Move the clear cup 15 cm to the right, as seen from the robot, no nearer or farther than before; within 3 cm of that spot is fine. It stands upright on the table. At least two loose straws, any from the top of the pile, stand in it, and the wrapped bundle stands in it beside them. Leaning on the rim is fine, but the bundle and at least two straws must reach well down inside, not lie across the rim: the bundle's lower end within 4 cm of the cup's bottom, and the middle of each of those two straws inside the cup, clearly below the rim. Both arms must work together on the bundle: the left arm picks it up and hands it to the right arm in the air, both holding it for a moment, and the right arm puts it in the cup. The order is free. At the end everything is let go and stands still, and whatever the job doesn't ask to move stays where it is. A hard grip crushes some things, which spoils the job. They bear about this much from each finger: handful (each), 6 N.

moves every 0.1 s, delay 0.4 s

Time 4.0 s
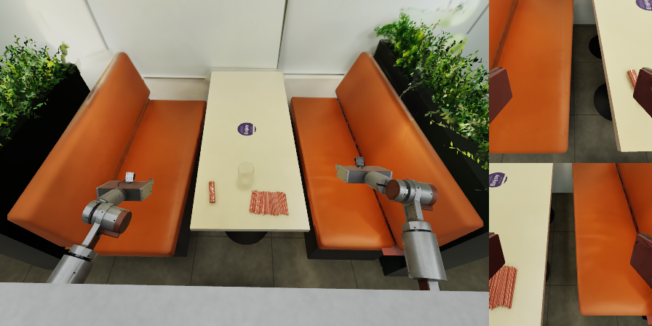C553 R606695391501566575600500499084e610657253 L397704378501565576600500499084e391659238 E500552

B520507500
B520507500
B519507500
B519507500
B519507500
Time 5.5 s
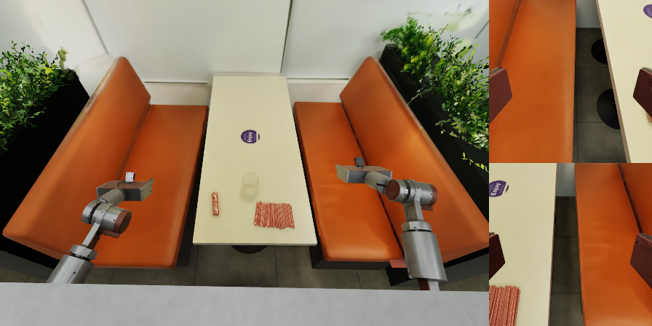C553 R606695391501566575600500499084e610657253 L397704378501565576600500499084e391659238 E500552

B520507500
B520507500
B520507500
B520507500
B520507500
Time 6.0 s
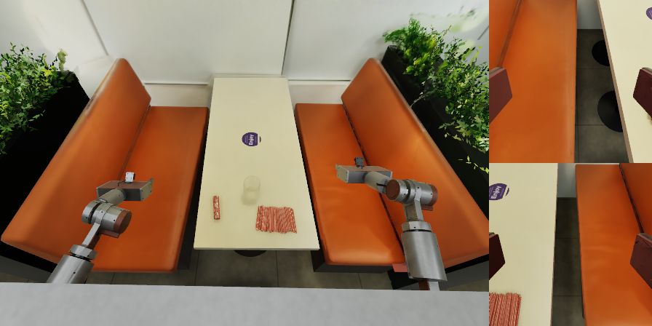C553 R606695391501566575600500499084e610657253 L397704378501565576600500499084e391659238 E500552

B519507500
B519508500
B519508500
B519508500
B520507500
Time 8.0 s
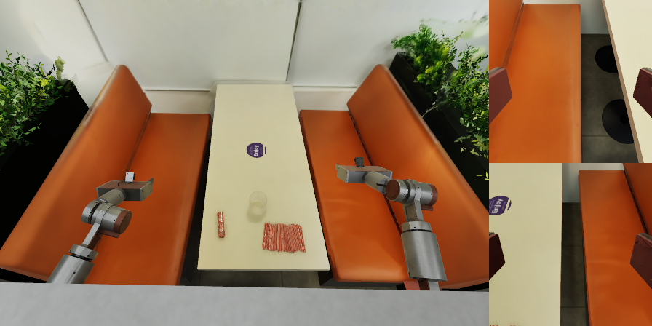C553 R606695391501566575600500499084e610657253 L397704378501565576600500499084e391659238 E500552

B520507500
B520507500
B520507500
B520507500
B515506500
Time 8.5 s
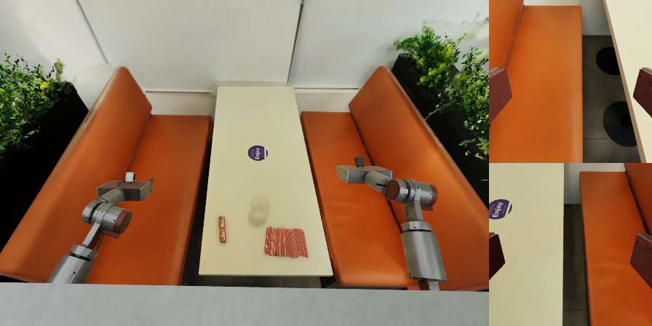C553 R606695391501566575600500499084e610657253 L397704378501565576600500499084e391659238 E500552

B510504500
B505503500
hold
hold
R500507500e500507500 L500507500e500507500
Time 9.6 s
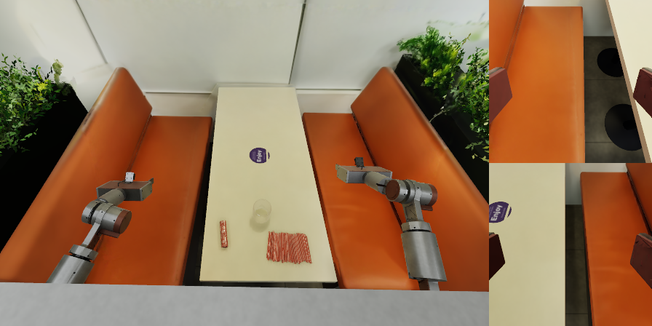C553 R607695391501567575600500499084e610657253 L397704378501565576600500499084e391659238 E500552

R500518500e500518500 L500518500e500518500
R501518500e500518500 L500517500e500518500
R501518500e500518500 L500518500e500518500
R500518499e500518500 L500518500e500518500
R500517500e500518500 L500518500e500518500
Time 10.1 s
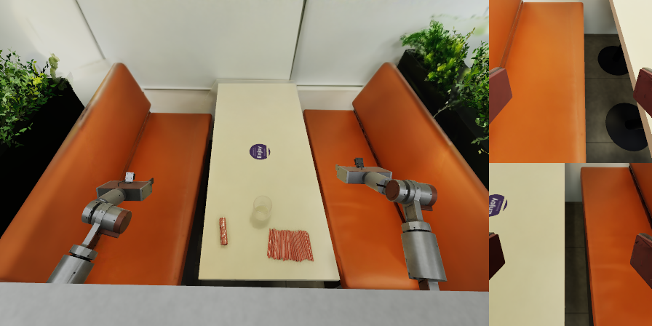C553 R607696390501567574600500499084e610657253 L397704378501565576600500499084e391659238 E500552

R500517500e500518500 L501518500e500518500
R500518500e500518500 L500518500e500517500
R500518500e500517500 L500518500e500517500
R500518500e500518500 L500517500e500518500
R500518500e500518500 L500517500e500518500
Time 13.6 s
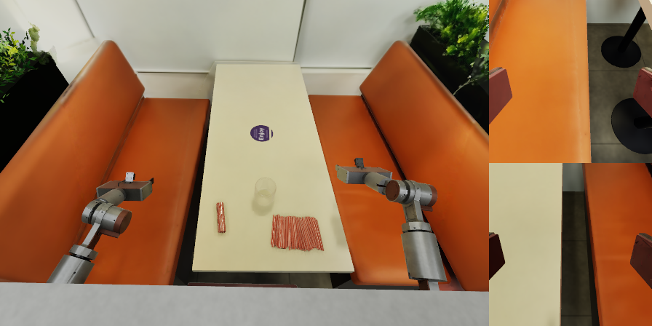C553 R607696390501567574600500499084e610657253 L397704378501565576600500499084e391659238 E500552

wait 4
R488500499498499500461 L514500497497499500476
R476500498496498499461 L527500494494499500476
R459499497493496498479 L546500491491498499489
R448499496491495498495 L558500488489498499500
R441498496490495498500 L565499487488498499500e537498520
R438499496490495498500 L566499487487497499500e530496525
R436498496490495498500 L566498487486497499500
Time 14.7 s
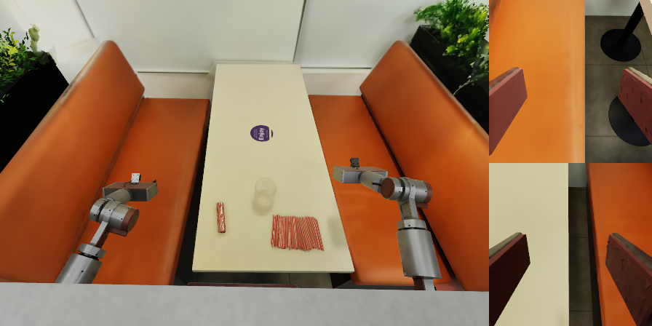C553 R600696389500570571600499501049e606657255 L405705375500570571600500500062e398659240 E500552

R436498495490495498500 L567498487487498499500
R438498496489494498500 L566499487486497499500e532488533
R439500496487493497500 L565500486484497499500e526486539
R442504496489494497500 L561503488486498499500
R444507497492495498500 L561507489489498499500
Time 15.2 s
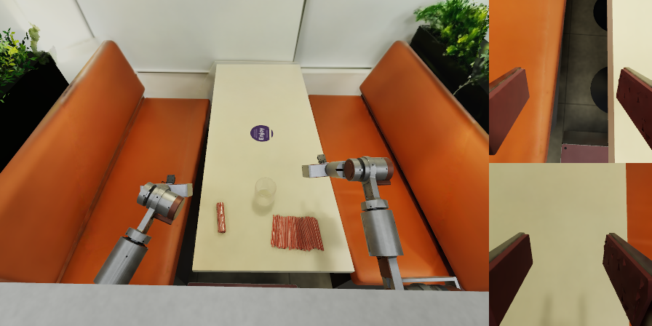C553 R569696387497582557599496510046e589653267 L439705367498585552600499505060e419657251 E500552

R457512497494496499500 L547512491492499499500e503489532
R469512499496497499500e493489516 L532514494494500500500e497492528
R485508499e501495510 L515509498497500501500
R497501501 L504501501
hold
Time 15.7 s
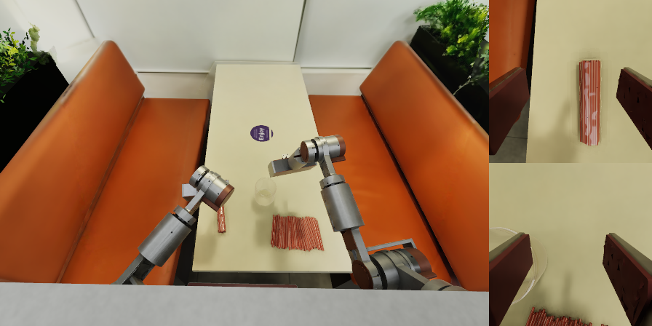C553 R539699385496592539598496521046e573645280 L471708360498595530599499511060e434650266 E500552

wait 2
R502505495 L502503485
R504510490 L503506470500499500500
R505518488 L503524468e482513484
R505524488 L502538473499499500500e475511491
R503526492e512506496 L498540485
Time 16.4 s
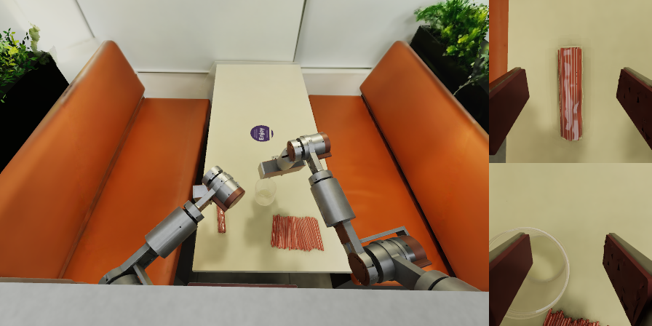C553 R532702384496593537597495524046e571643283 L477711357497596526599500511060e432649271 E500552

R501525497e511503502 L499536496
R502521501 L500528500e485501512
R501517501 L500522499e482500515
R500509500 L498511501
R500502500 L499503501
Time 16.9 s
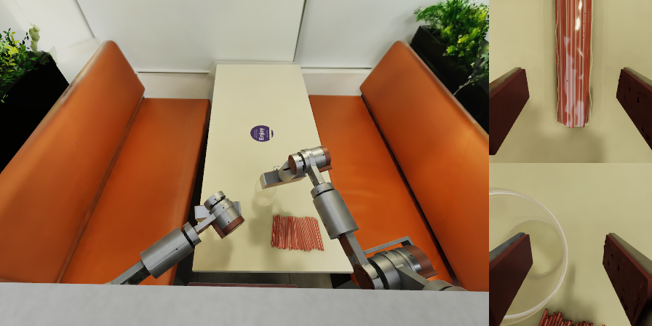C553 R534712379496593537597495523046e574646278 L478725346496597525599500513060e426653266 E500552

hold
hold
hold
hold
L500502500
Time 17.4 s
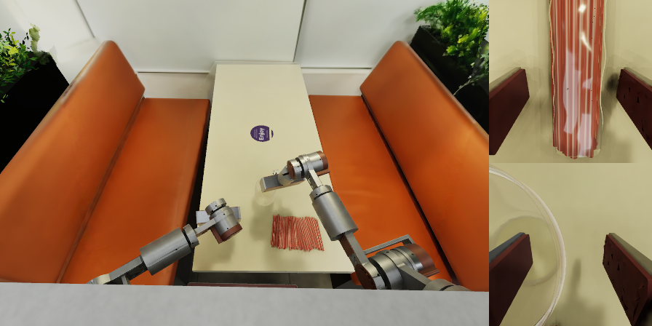C553 R534717380496593537597495524046e575646279 L477732346496597525599501513060e422653270 E500552

L500504500
L500503500e493500506
Le493500506
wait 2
R500501500500500500460 L500500500500500500460
R500501500500500500460 L500500500500500500460
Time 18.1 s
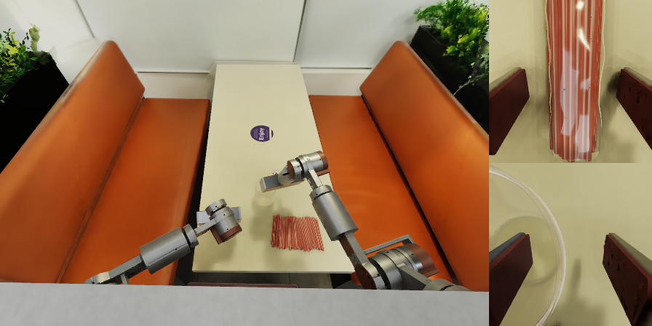C553 R534717380496593537597495523046e575646279 L478733346496597525599500513060e421652271 E500552

R500500500500500500478 L500500500500500500467
L500501500500500500483
L500500500500500500486
L500500500500500500486
L500501500500500500486
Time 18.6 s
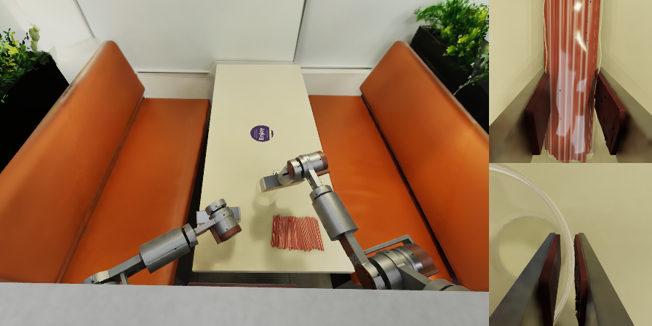C553 R534717380496593537597495523008e575646279 L478733346496597525599500513024e421652271 E500552

R503492500 L501487500501501499490
R506483500 L502474500502502498490
R517486500 L504471501508513494490
R527493499 L505471502514523490490e448513482
R535498499 L507472500516526488490
R538500500 L512470501517527487490
R540501499 L518473503518528487490e454503485
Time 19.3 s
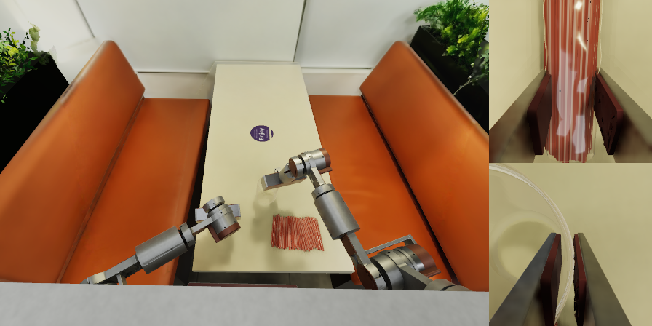C553 R537712380496593537597495524007e578647278 L479724347503595531600495504023e414654269 E500552

R539501499 L521476505518529487490e460499490
R539501499 L526480504518530485490
R538501500 L529482506519531485490
R530503500 L530483508519530485490e464475544
R522504499 L532481510519530485490e474461568
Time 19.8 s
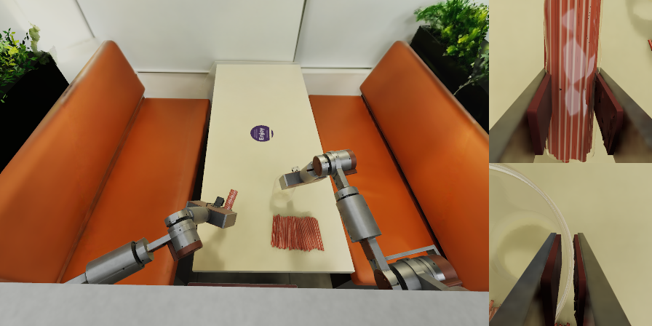C553 R555712379496593537597495524007e588650276 L487710348542579546587480454023e391656265 E500552

R515507499 L532480509518527486490
R507505500 L514489510510514493490
R505506500 L523487507511518490490e532509500
R504510500 L524486508511519489490
R502513500 L531478502512522485490e557522485
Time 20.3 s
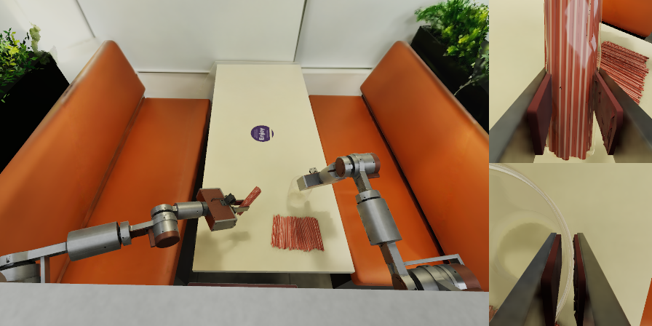C553 R570713379496593537597495524007e597651274 L503701350582547531542486410023e374645283 E500552

R501508500 L530473497509518484490e547517488
R500503500 L523472496506511485490e532511492
L512483498501504491490e514505496
L502497500
hold
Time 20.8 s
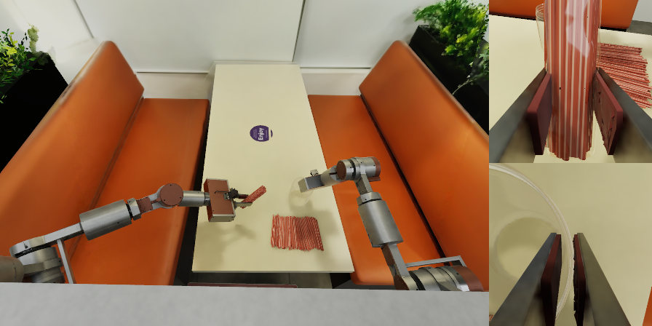C553 R572717379496593537597495523007e598652273 L508700354590540518520499402023e381644289 E500552

hold
R500500500500500500540
R500500500500500500540
R501500500500500500526
R500500500500500500505
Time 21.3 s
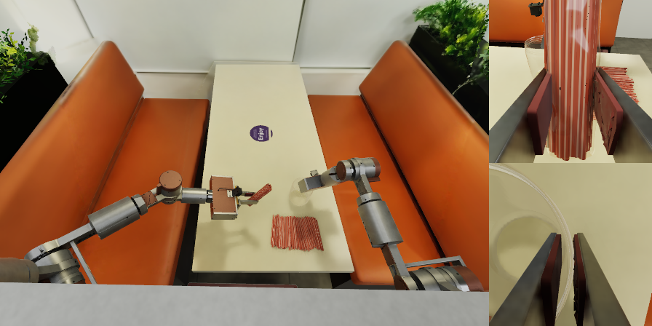C553 R572717379496593537597495523007e598652273 L513695353595530512513500401023e388646287 E500552

hold
hold
hold
hold
R500487500
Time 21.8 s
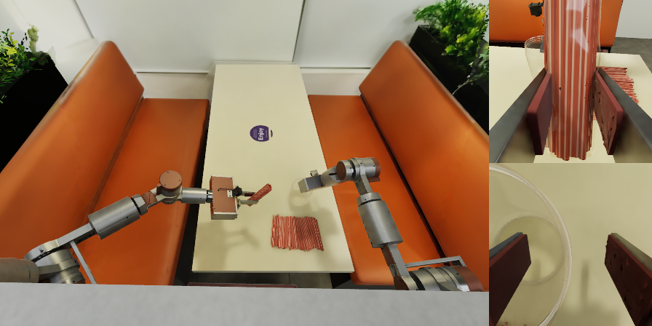C553 R572717379496593537597495523049e598652273 L513695353595530512513500401023e388646287 E500552

R500474500
R496458497
R492447493
R479448485497502509500
R470452478493503517500
R464453473493502519500
R462453471494502518500
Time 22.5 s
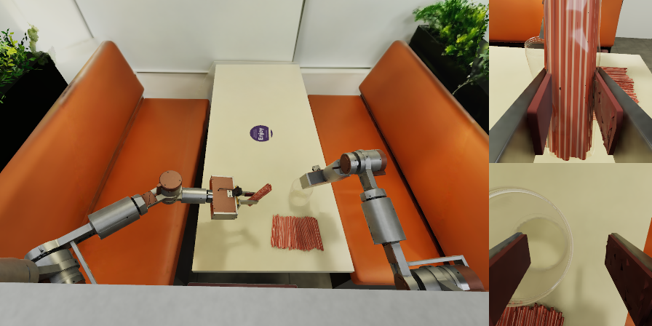C553 R571702377496593536597495524049e597651274 L513695353595529512513500401023e388646287 E500552

R459457473493502519500
R458461476492502521500
R454469481494502518500
R450477486495501513500
R457488492496500509500
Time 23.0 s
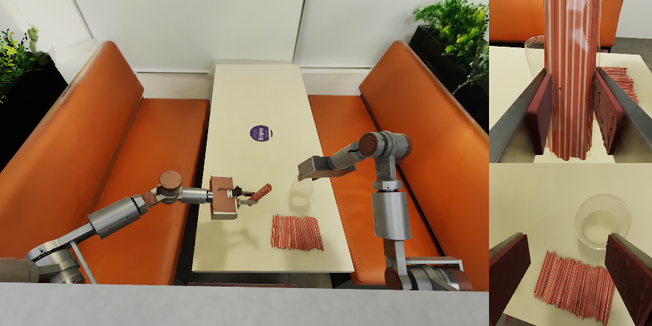C553 R555679365470591527595526518049e591650276 L513695353595529512513500401023e388646287 E500552

R467496497497501508500
R483499499499501504500
R495500499e502501500
Re505501501
hold
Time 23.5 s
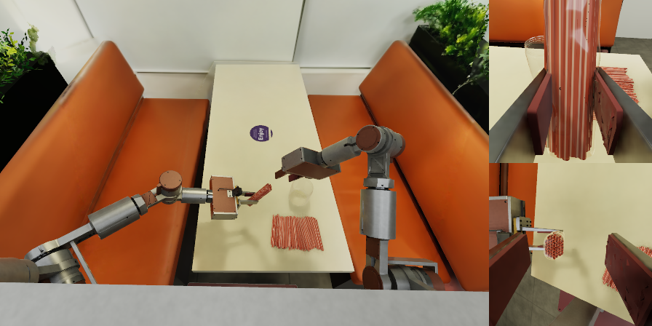C553 R530666358447582520584552512049e579648275 L513695353595529512513500401023e388646287 E500552

hold
hold
R495509497
R490519495
R486527493
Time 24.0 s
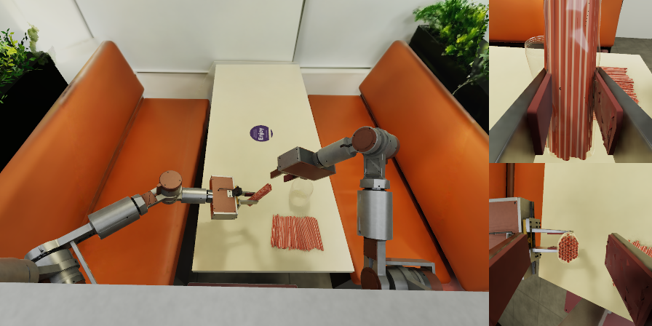C553 R529666358446582520584553511049e577648274 L513695353595529512513500401023e388646287 E500552

R483531494
R484528495e504506489
R485523496e507505493
R493513498
R498504499
hold
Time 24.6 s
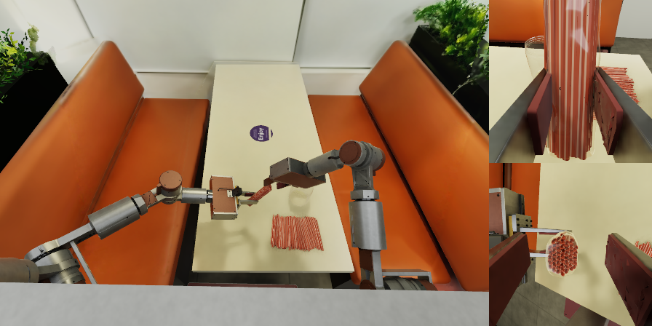C553 R523677356446581520584553511049e576650269 L513695353595529512513500401023e388646287 E500552

hold
R500500500500500500460
R500501500500500500460
R500501500500500500477
R500500500500500500493
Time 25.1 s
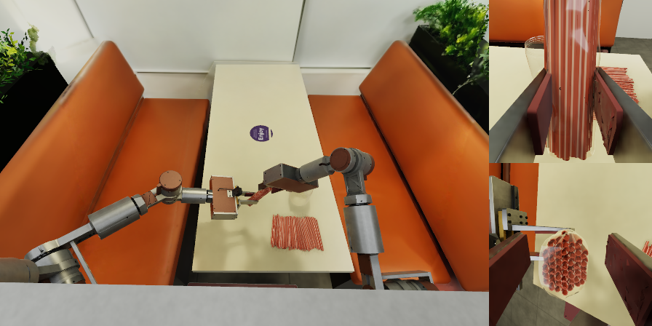C553 R520681355446582520584553511049e577651267 L513695353595529512513500401023e388646287 E500552

R500500500500500500494 L500501500500500500487
R500500501500500500494 L500500500500500500488
R500500500500500500494 L500500500500500500488
hold
hold
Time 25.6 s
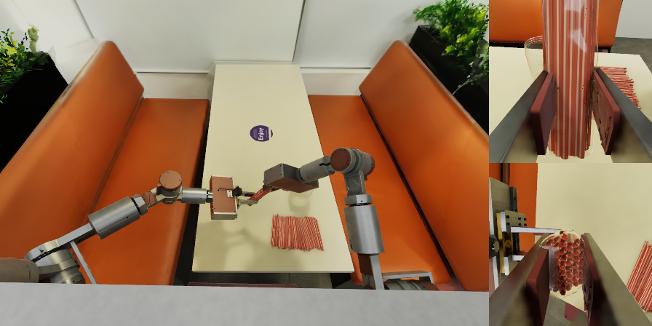C553 R520682356446582520584553511015e578652267 L513695353595529512513500401021e388646287 E500552

hold
hold
L500500500500500500524
L500500500500500500524
L500500500500500500512
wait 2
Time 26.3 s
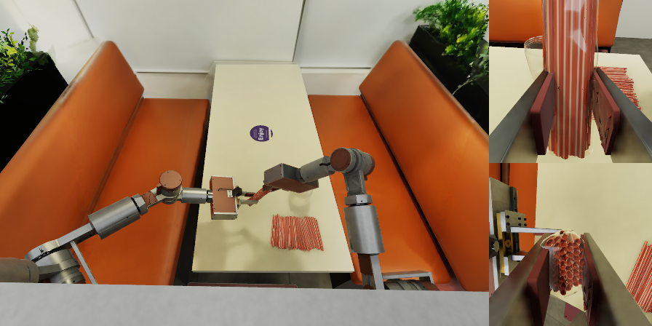C553 R520682356446582520584553511014e578652267 L513695353595529512513500401027e388646287 E500552

R500501500500500500505
R512498506500501498500 L492499499
R524496512500502495500 L484498498
R540493521501503492500 L473497496
R551492526501504490500 L466496495
R557490529501505488500 L458496494
R559490529501505487500 L454495493
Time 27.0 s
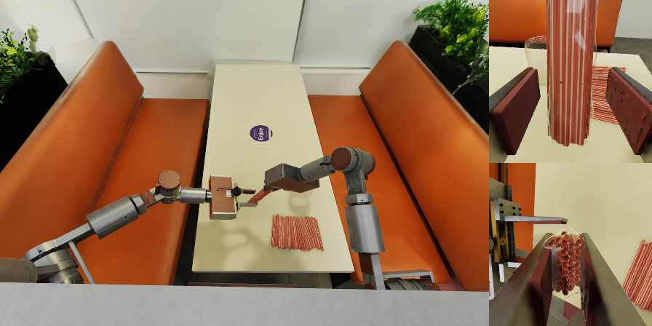C553 R522682356448583520585551510013e579651269 L511694353595529512513500401044e386646286 E500552

R558493527501505488500 L457496494e471500480
R557497525501505488500 L462496494e477501481
R546501518501503491500 L471497495
R535503512501502494500 L477498497
R518503505500501497500 L488499498
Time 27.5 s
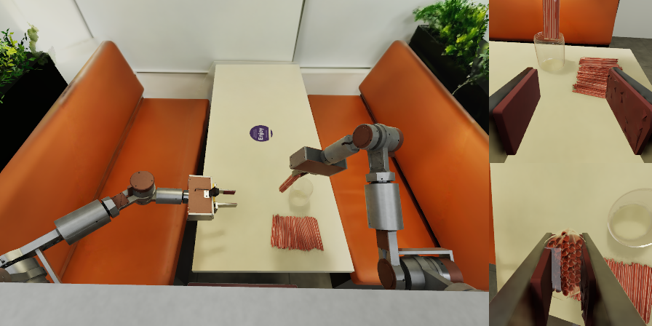C553 R550677369467591525594533504013e590647280 L491691351595529512513499401044e371645281 E500552

R505501501 L497500499
hold
hold
hold
R499513499
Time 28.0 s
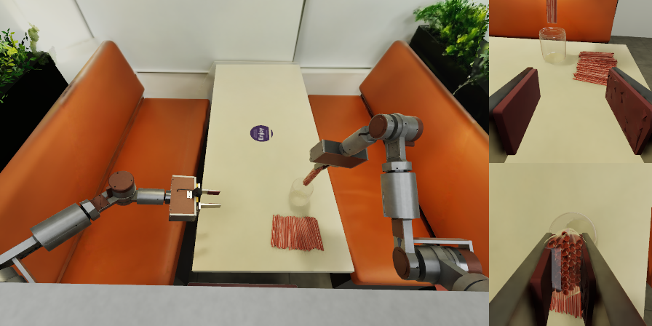C553 R569677376479594527598522499013e598645285 L479690350595530512513499401044e363644276 E500552

R498527498
R499540498
R500546499
R500540499
R500531499
R500525499
R500523500
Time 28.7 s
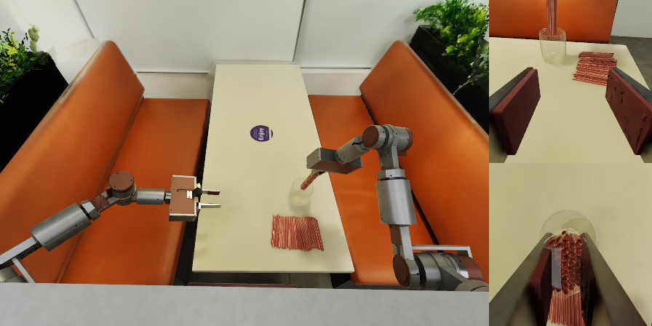C553 R568689376479594527598522499013e598647282 L479690350595530512513499401044e363644276 E500552

R500513500
R500503500
hold
hold
R500501500500500500524
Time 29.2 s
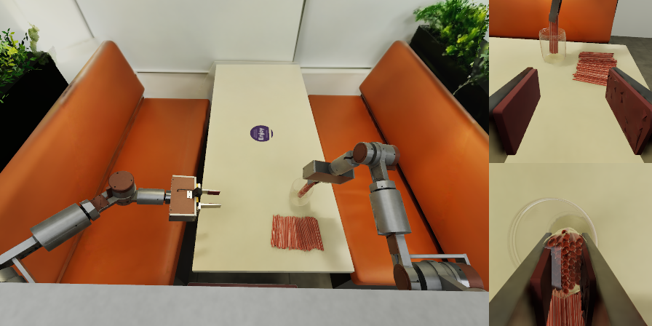C553 R568704376479594527598522499013e598650277 L479690350595530512513499401044e363644276 E500552

R500500500500500500524
R500500500500500500511
hold
hold
hold
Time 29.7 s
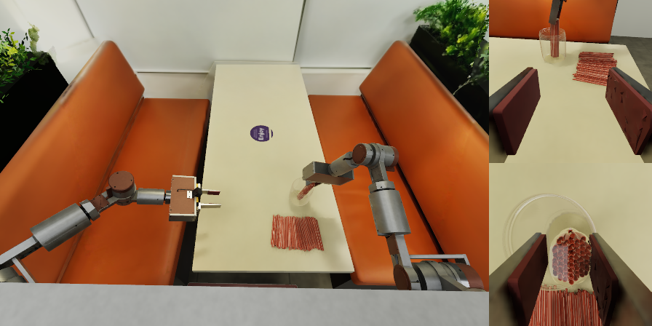C553 R568705376479594526598522499036e598650277 L479690350595530512513499401044e363644276 E500552

R503488499
R505475499
R505480481497500497500
R504489462494500495500
R501506448492500493500
R499519443491500492500
R498534448489499492500
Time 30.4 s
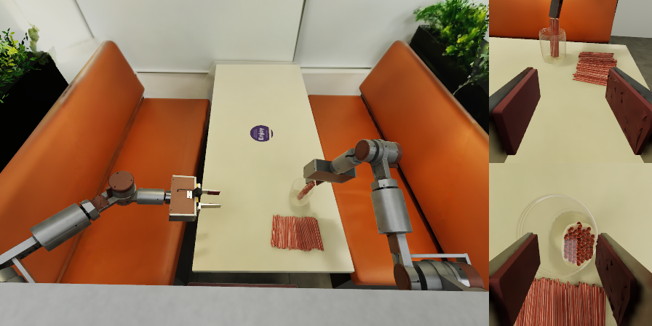C553 R568699374480595525598521499036e598650277 L479690350595530512513499401044e363644276 E500552

R498543458489499492500
R499545477491499493500
R500544493492499494500
R500535500496500497500
R500528501
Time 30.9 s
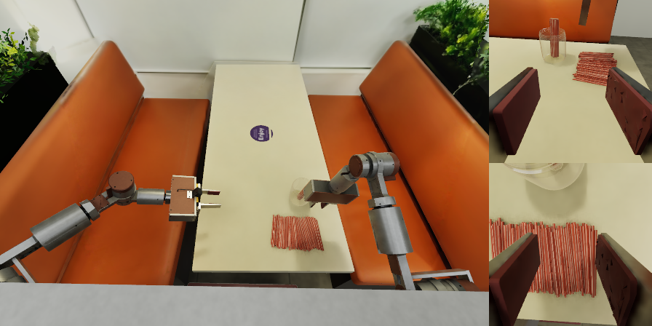C553 R569706349493599510600508497036e597654268 L479690350595530512513499401044e363644275 E500552

R500516500
R499505499
R500500500
hold
hold
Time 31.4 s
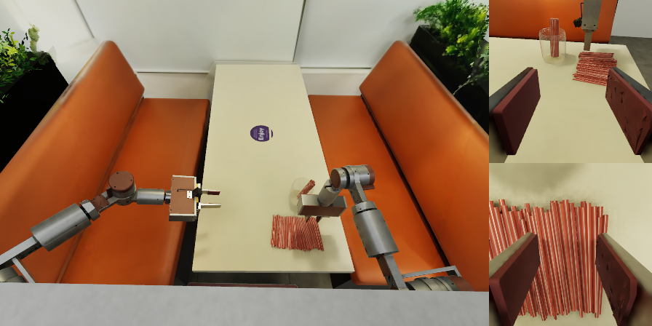C553 R569725345499600501600501497036e595654267 L479690350595530512513499401044e363644275 E500552

R499507502500498500489
R498513505500497500489
R499512504500498500495
R500509502
R500505501
hold
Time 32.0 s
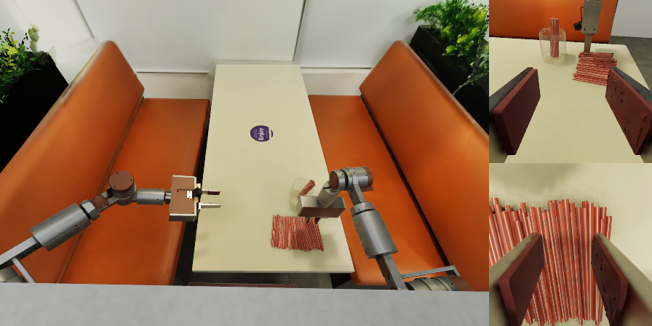C553 R569729346499600501600501499028e595654267 L479690350595530512513499401044e363644275 E500552

hold
hold
hold
R499501500
R499502500
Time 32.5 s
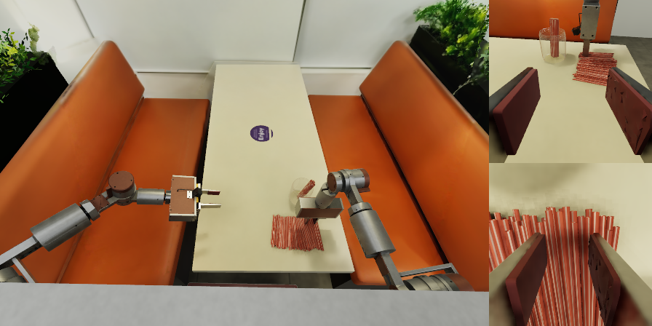C553 R569731346499600501600501500027e594654268 L479690350595530512513499401044e363644275 E500552

R500503500
R500503500
R499502500
hold
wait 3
R500500500500500500481
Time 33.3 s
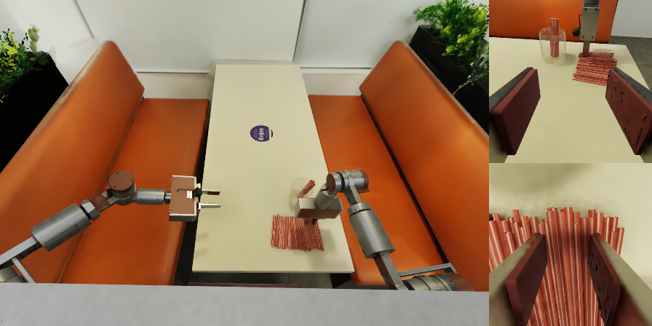C553 R568732346499600501600501500027e594654268 L479690350595530512513499401044e363644275 E500552

R500500500500500500481
R500501500500500500493
hold
hold
hold
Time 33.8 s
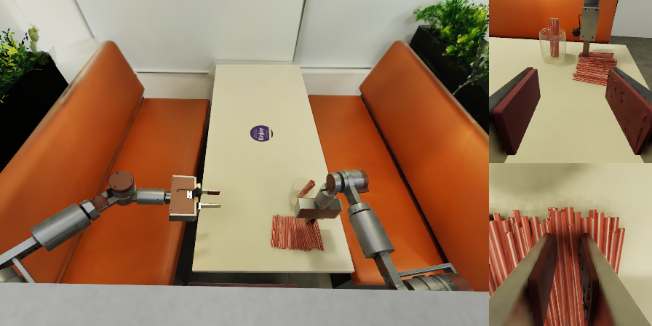C553 R568732346499600501600501500011e594654268 L479690350595530512513499401044e363644275 E500552

hold
R500489500
R500478500
R499475503505500500500
R498476505509500500500
R497468508516500500500
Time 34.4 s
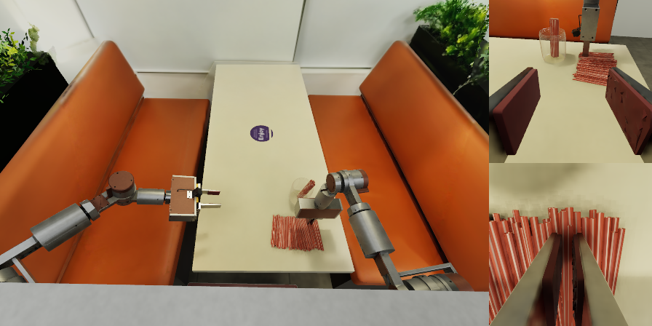C553 R568731346499600500600501500006e594654267 L479690350595530512513499401044e363644275 E500552

R496459512522500500500
R495453513525500500500
R495449514527501500500
R494451517530501500500
R493455519532500500500
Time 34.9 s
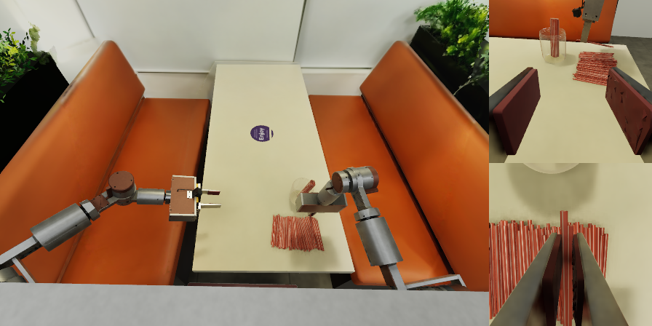C553 R566715350499598519600501500006e596656261 L479690350595530512513499401044e363644276 E500552

R490461524531500500500
R488465530529500499500
R485474535526500499500
R484484537523499500500
R487492530517499500500
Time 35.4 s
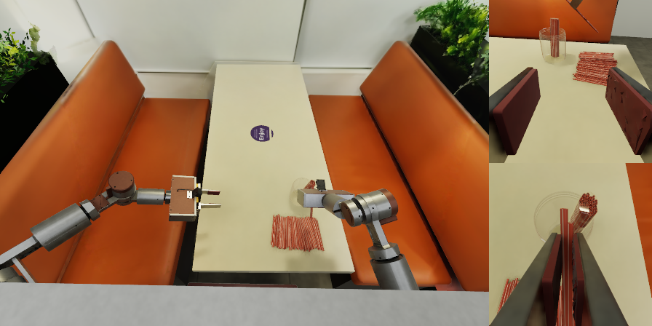C553 R564689361500573568600501499006e600659242 L479690349595530512513499401044e363644275 E500552

R490497522512500499500
R494499511506500500500
R498500503
hold
hold
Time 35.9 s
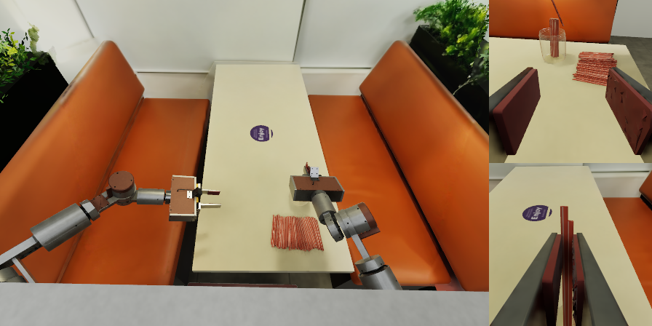C553 R558679377501540592600501498006e598660237 L479690349595530512513499401044e363644275 E500552

hold
R500513500
R500527500
R500539500
R500544500
R499538499
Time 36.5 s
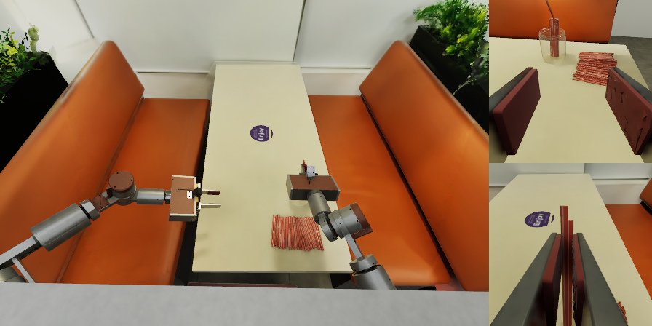C553 R556680379501537593600501499006e595660237 L479690349595530512513499401044e363644275 E500552

R499529499
R499524500
R500522500
R500513499
R500504499
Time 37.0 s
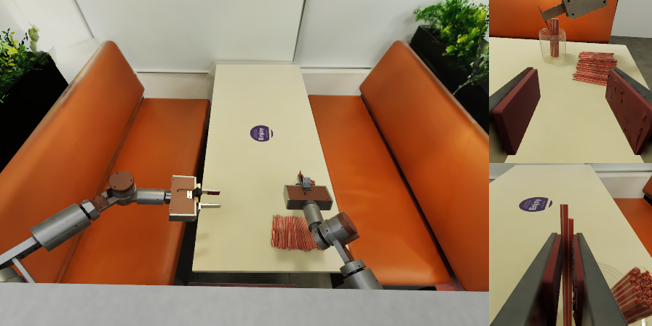C553 R556699380501537593600501499006e591660235 L479690349595530512513499401044e363644275 E500552

hold
hold
R500500500500500500514
R500500500500500500514
R499500500500500500505
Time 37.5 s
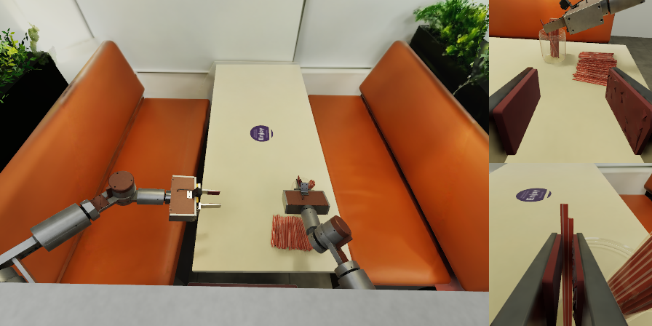C553 R556706379501537593600500499006e588659235 L479690349595530512513499401044e363644275 E500552

hold
hold
hold
R500492489
R501483477
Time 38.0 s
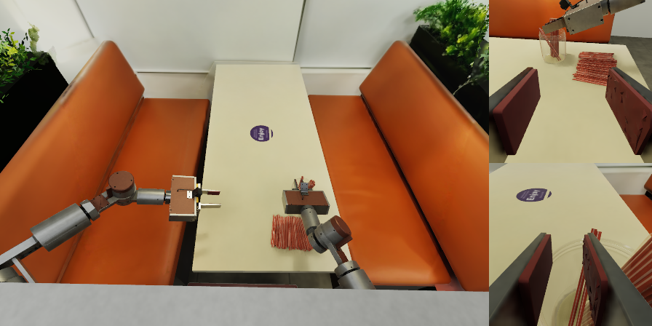C553 R556706379501537593600500499019e588659235 L479690349595530512513499401044e363644275 E500552

R518474471
R535468469
R550469476
R557472483
R548479489
